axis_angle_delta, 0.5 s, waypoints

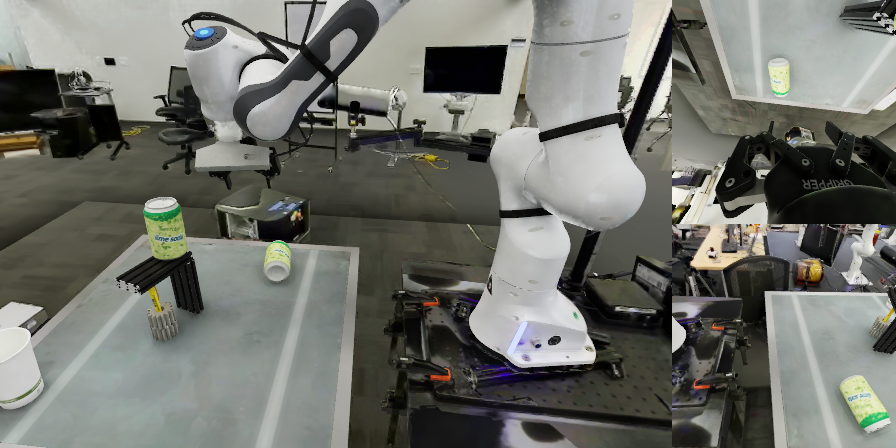R 564 -170 248, 2 -43 -90, 99 12 -3, 88. Camera 287 593 573, 9 -88 -47, -99 -11 1

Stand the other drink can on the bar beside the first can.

position: -4.3 -3.9 -13.6; rotation: 0.98 0.08 0.16 25.2
